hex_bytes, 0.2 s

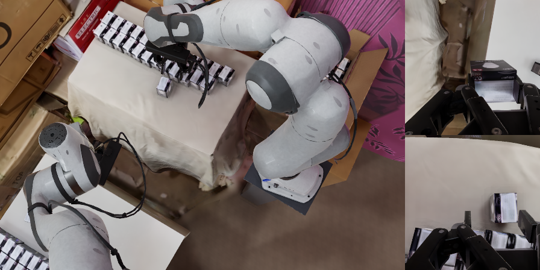R -98 1232 467, -13 89 -44, -93 4 36, 59. L -329 1250 160, 6 99 -10, -36 -8 -93, 45. Camera 1362, 0 98 21, 100 0 0

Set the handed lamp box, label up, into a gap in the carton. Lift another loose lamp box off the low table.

7FB83F80F7FA8088025148008008008008008007DC
